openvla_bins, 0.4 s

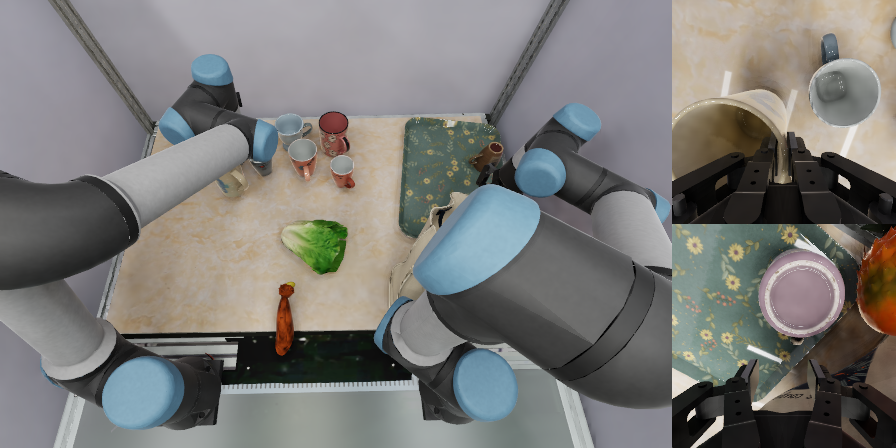R 375 -49 867, -22 48 85, 46 82 -34, 42. L -272 -180 950, -7 46 89, 96 -22 19, 8. Camera 909, -1 -44 -90

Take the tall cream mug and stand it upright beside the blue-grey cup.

129 132 129 127 130 127 128 127 129 131 128 128 128 1
